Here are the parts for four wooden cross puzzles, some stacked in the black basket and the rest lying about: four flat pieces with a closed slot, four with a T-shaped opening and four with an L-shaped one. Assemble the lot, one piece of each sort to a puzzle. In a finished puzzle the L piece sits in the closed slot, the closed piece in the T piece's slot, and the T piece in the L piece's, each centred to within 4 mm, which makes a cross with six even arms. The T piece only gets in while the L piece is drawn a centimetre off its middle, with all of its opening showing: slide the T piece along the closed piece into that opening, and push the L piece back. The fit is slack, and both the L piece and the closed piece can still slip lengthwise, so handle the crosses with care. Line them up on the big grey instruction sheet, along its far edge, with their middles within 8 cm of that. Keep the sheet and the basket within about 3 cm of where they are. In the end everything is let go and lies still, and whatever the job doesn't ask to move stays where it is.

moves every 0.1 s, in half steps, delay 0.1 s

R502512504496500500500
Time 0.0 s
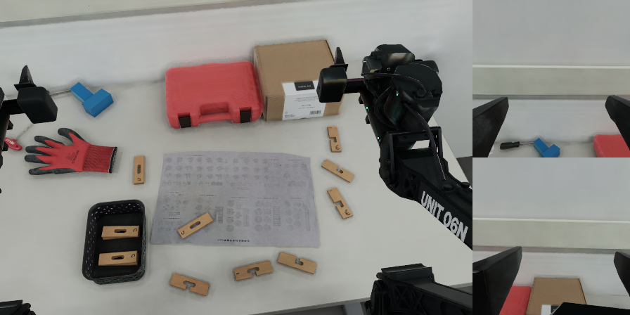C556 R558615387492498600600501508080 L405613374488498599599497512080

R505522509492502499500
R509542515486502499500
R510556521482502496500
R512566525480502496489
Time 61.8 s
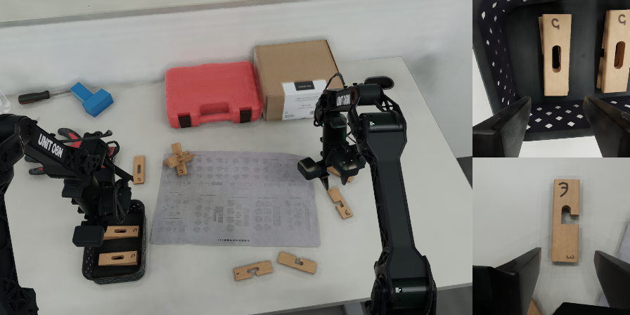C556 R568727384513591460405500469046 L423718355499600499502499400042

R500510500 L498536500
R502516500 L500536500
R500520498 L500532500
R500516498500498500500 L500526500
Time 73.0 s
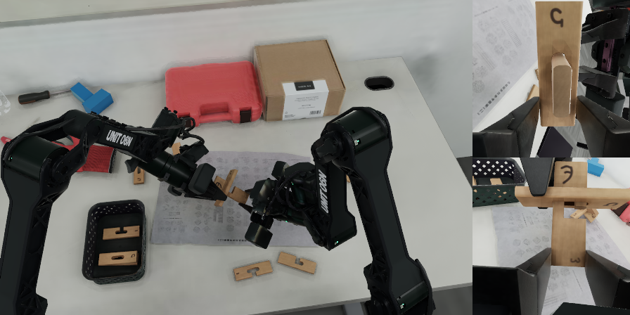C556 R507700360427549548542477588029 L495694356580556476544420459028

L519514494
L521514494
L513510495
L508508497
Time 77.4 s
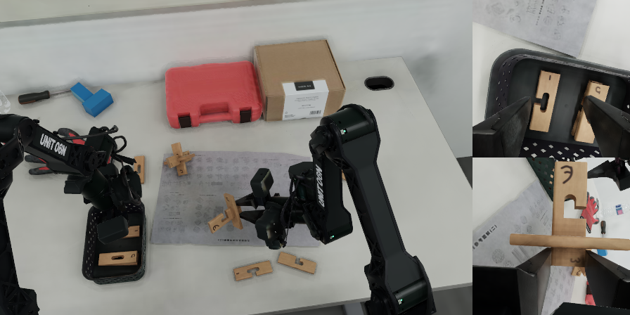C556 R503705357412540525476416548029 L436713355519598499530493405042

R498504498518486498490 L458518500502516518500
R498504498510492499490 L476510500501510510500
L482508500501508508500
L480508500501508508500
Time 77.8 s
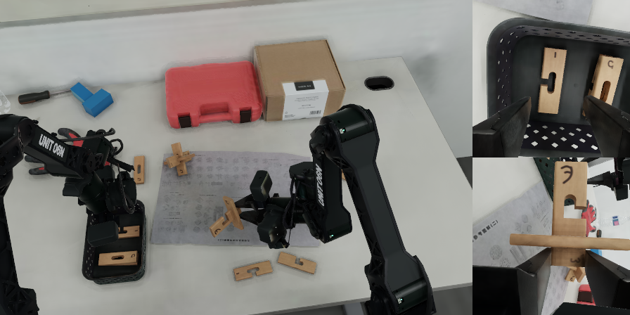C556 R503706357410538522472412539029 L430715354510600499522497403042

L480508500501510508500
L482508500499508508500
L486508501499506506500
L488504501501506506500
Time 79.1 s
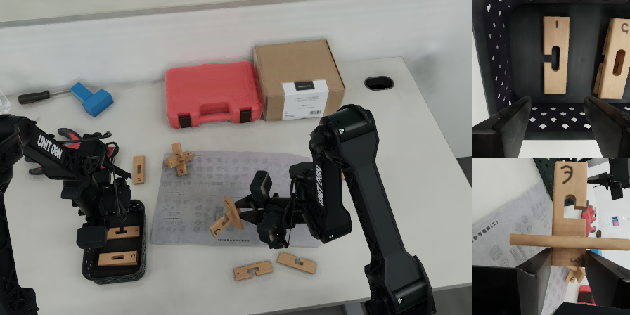C556 R502706357410538522472412539029 L423718354500600499512499401042

L498538504
L500544502
L500530504
L500524500
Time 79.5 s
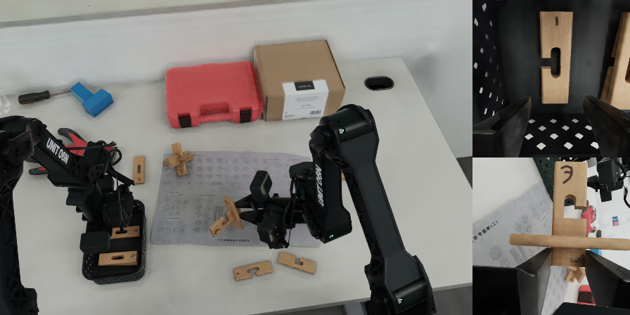C556 R502706357410538522472412539029 L423725354499600499511499401042

L502524504
L500524502
L500520504
L500512502
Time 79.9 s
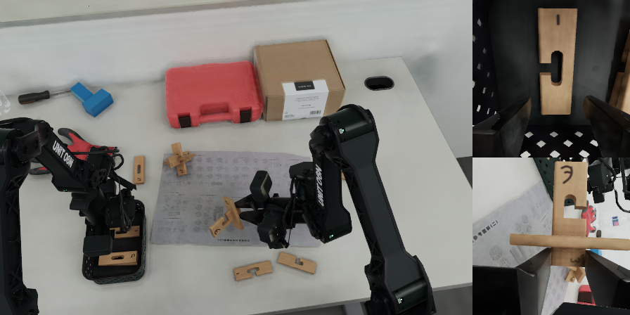C556 R502706357410538522472412539029 L423730354499600499511499401042

L500510502
L500510502
L500512500
L500510502
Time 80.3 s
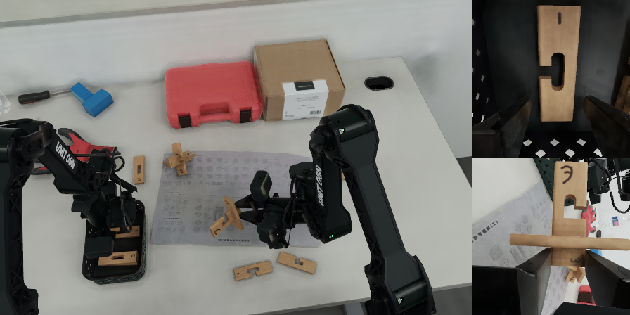C556 R502706357410538522472412539029 L423732354499600499511499401042

L500512502
L500508502
L500504502500502500460
L500500502500502500460
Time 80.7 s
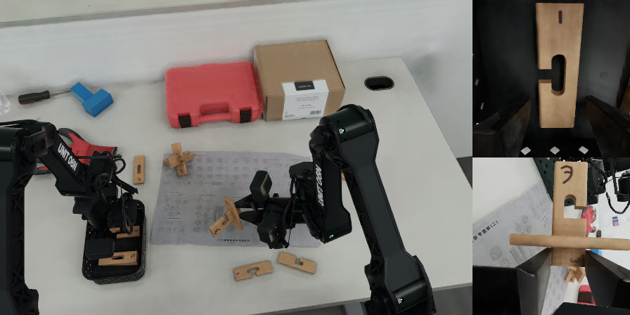C556 R502706357410538522472412539029 L423734354499600499511499401036

L500502502500500500470
L500502500500500500473
L500500500500500500473
L500500500500500500473
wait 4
L500480500
L500458500
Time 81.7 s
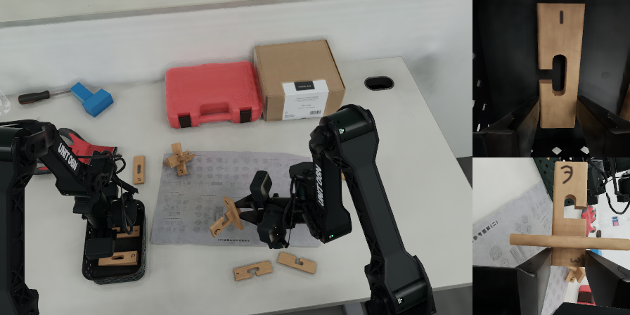C556 R502706357410538522472412539029 L423734355499600500510500401028

L500424502
L500404500
L530402503498510496490
L561410508497522494490
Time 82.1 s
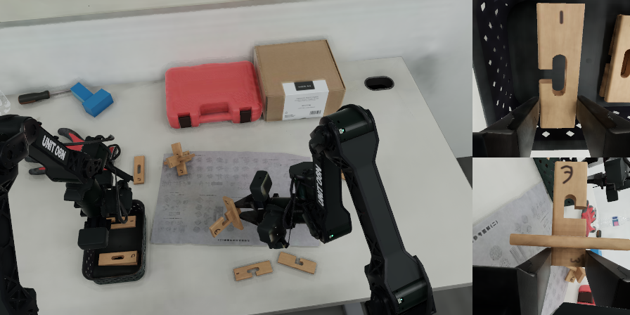C556 R502706357410538522472412539029 L423719355499600499509499400028

L575434512497526494490
L571456511496524496490
L565466511496524496490
L543478508498516496490
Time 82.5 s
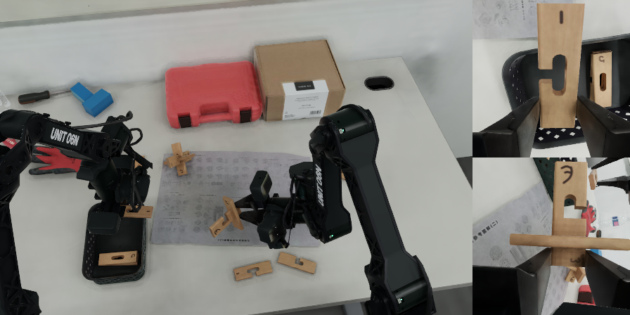C556 R502706357410538522472412539029 L437707357502600496493496400028

L544480506496516496490
L556476508496518496490
L571470511497524494490
L548482507496516496490
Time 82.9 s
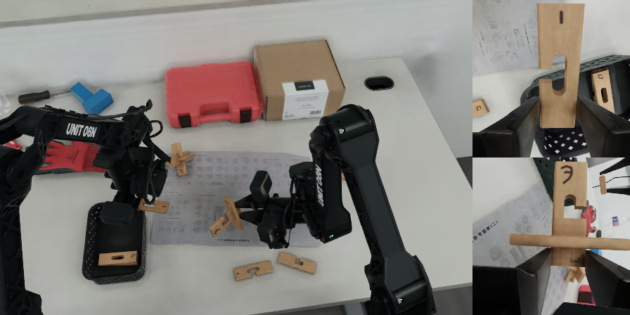C556 R502706357410538522472412539029 L446703359505600494482495402028

L547480509498516496490
L558476508496520496490
L571472509496526496490
L546480507496516496490
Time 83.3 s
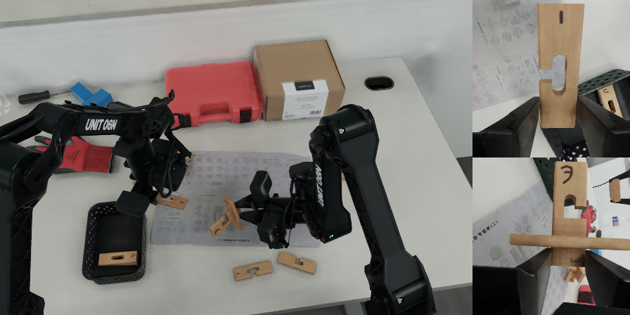C556 R502706357410538522472412539029 L459698361507599491467493406028

L546482507496516496490
L557476510496520496490
L571470511496524496490
L546480505496516498490
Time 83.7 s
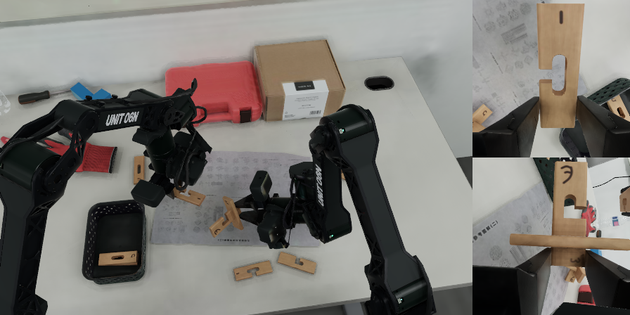C556 R502706357410538522472412539029 L470694362508599487454492411028

L546482507496516496490
L558484506496520496490
L568480507496522496490
L548484503496516498490
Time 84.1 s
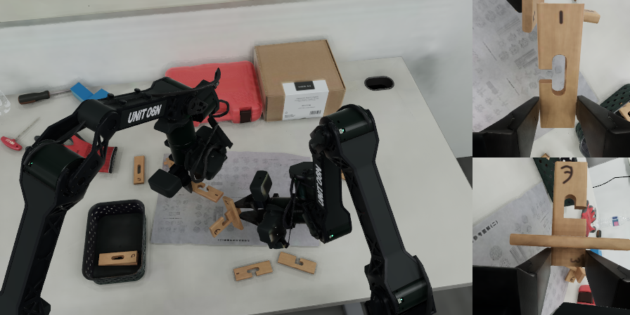C556 R502706357410538522472412539029 L481690364508598483443491418028

L536498500496510498490
L533508495498508498490
L531512495498508498490
L525508494498506498490
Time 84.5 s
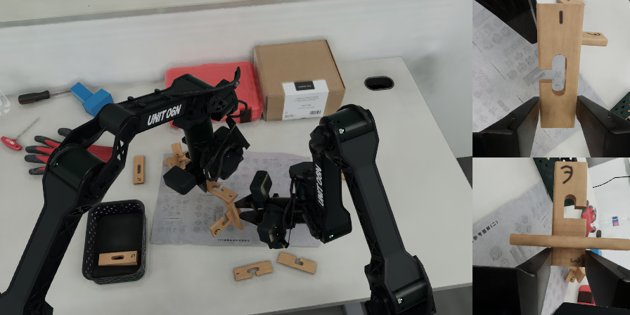C556 R502706357410538522472412539029 L488691363508598480437490423028

L520506498500506498490
L514504497
L512504499
L510502499500502498490
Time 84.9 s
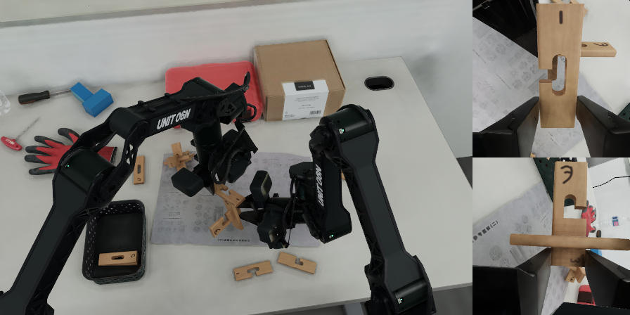C556 R502706357410538522472412539029 L491692363508598480434490425028

L512504497
L512504497498504500490
L510504497
L504500500
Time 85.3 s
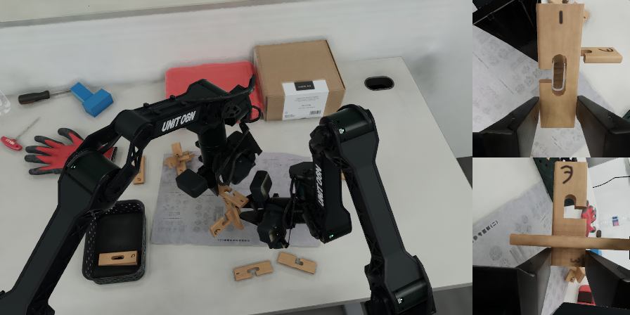C556 R502706357410538522472412539029 L494693362508597479433490426028

hold
hold
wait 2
L500506498500498500490
L499514494498494500490
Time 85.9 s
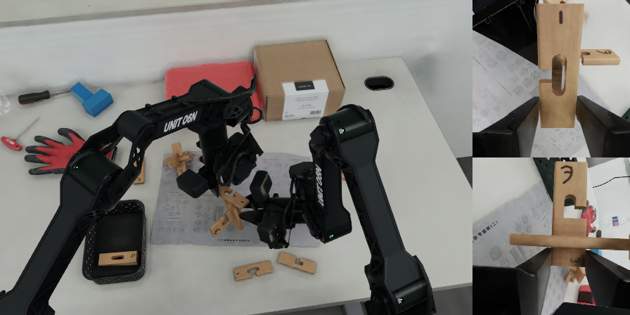C556 R502706357410538522472412539029 L494693362508597478433489427028

L499516494
L500514498
L498510504
L495508506
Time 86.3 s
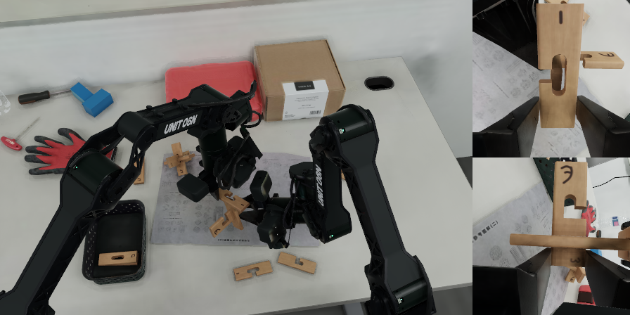C556 R502706357410538522472412539029 L494696361508597478435488425028

L495506508
L495506510
L495506508498500498490
L495508508494500495490
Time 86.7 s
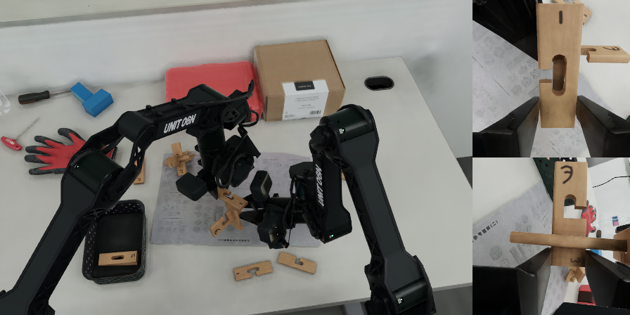C556 R502706357410538522472412539029 L493697363509597477435489425028

L500510502487500487490
L500510500482498480490
L500512496482498480490
L501512494482498480490
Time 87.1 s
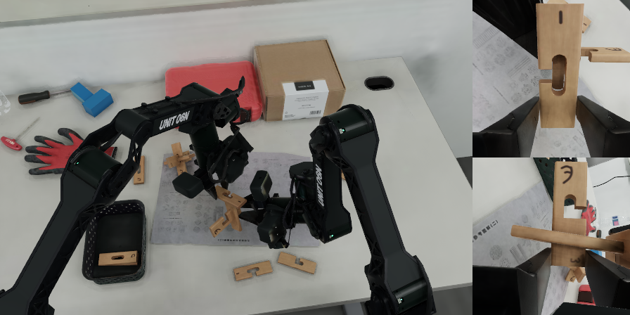C556 R503706357410538522472412539029 L493699363519593469434488425028

L503510494484498482490
L503508494491498491490
L505506492
L505506494
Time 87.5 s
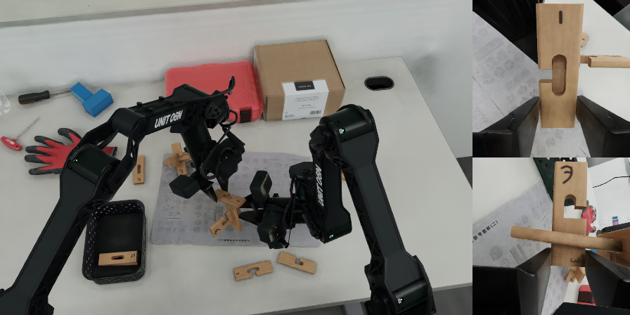C556 R502706357410538522472412539029 L493700362528588461434488426028

L502504498
hold
hold
hold
hold
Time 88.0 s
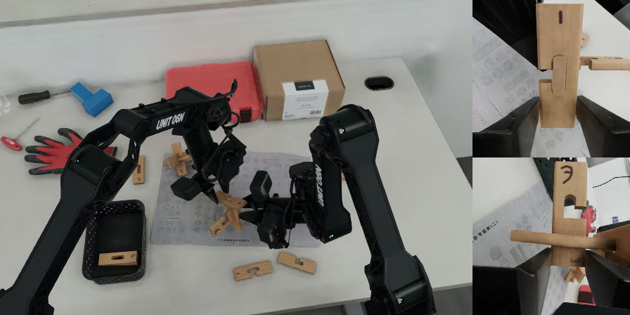C556 R502706357410538522472412539029 L494701361527588462434488426028

hold
hold
L497500494502502500490
L491502487506504501490
L490506483
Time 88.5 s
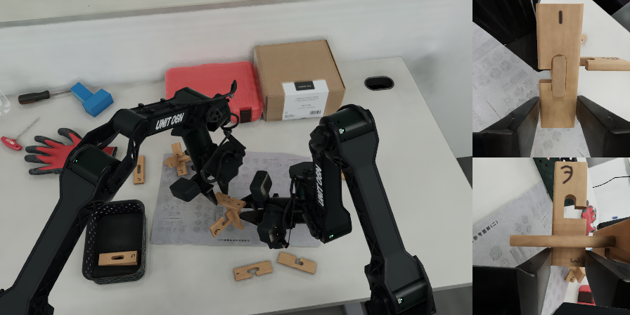C556 R502706357410538522472412539029 L493701361527588461434488426028

L492508483
L495506487
L497508492
L501508494
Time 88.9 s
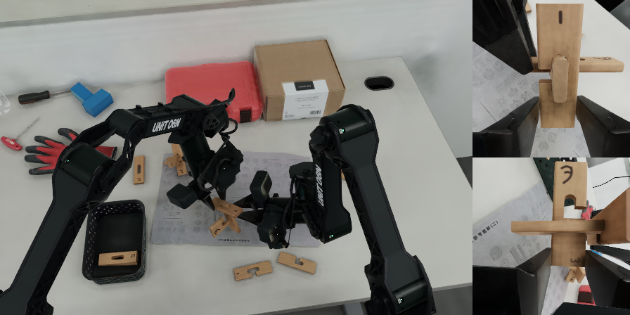C556 R502706357410538522472412539029 L491703358526589463433490426028

L500508496
L502506496
L502508496
L502506496
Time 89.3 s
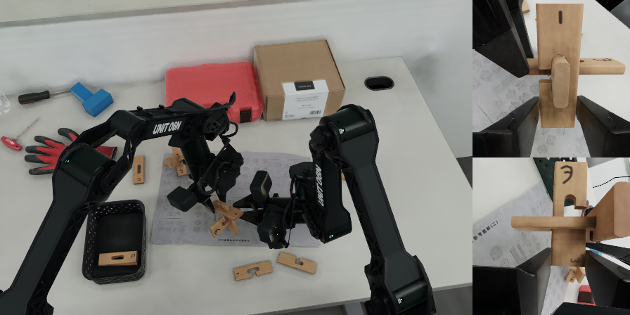C556 R502706357410538522472412539029 L492704356526589463433490427028

L502506498
L502508496
L500508498
L500504498
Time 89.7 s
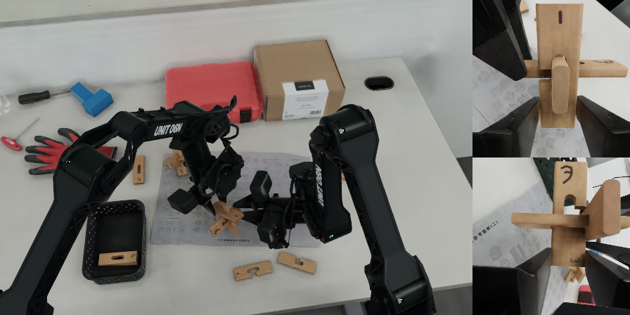C556 R502706357410538522472412539029 L492705356526589464433490427028

hold
hold
hold
L502510496498500500490
L507516495
